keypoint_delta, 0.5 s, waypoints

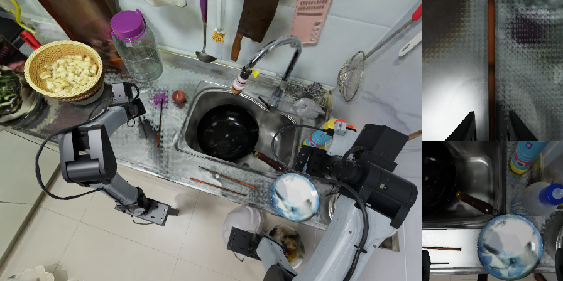R 294 521 143, 14 89 43, 96 -1 -29, 98. L -345 771 452, -21 83 52, 91 -2 41, 27. Camera 819, 0 93 36, 100 0 0

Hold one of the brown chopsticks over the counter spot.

R500500500 L501524503500509483508508488
